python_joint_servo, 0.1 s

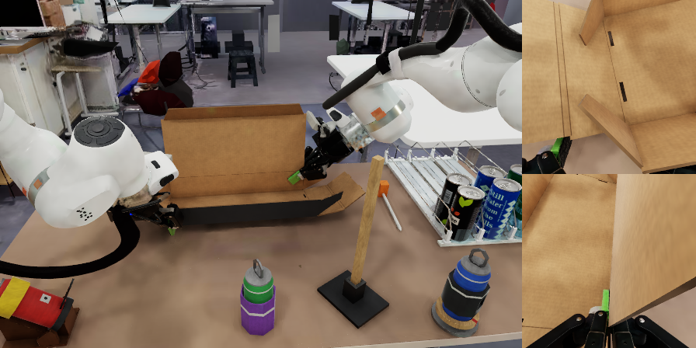R joints -1 40 17 -88 50 123 -115, 682 -102 43, -4 78 -62, 100 7 3, 4. L joints -25 1 10 -147 35 171 -39, 514 243 28, 43 -2 -90, -16 -99 -5, 84. Camera -149 53 564, 85 -7 -52, -8 -100 0
right.servo_j([-0.024, 0.704, 0.288, -1.530, 0.874, 2.150, -2.007])
right.gripper.move(0.004)
left.servo_j([-0.440, 0.023, 0.174, -2.566, 0.611, 2.988, -0.682])
left.gripper.move(0.084)

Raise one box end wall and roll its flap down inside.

right.servo_j([-0.025, 0.702, 0.286, -1.535, 0.870, 2.143, -2.008])
right.gripper.move(0.000)
left.servo_j([-0.443, -0.001, 0.180, -2.594, 0.744, 2.967, -0.807])
